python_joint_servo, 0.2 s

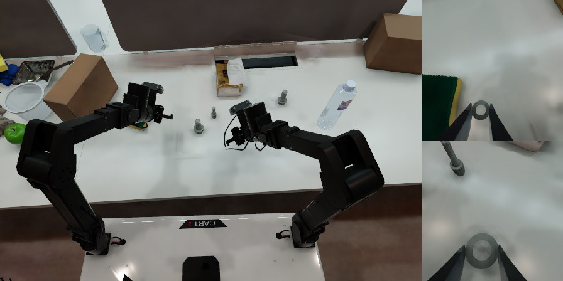R joints 24 89 46 -8 2 -2, 353 -150 50, 55 24 -80, 41 -91 2, 36. L joints -20 101 64 -11 -2 -1, 436 152 70, 60 -19 -78, -30 -95 0, 19. Camera -130 -44 832, 50 0 -87, -3 -100 -2
right.servo_j([0.413, 1.559, 0.803, -0.132, 0.027, -0.028])
right.gripper.move(0.036)
left.servo_j([-0.345, 1.767, 1.117, -0.185, -0.037, -0.014])
left.gripper.move(0.019)

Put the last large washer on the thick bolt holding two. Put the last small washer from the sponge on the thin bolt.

right.servo_j([0.320, 1.584, 0.889, -0.198, -0.007, -0.042])
right.gripper.move(0.000)
left.servo_j([-0.421, 1.825, 1.241, -0.279, -0.057, -0.028])
left.gripper.move(0.000)
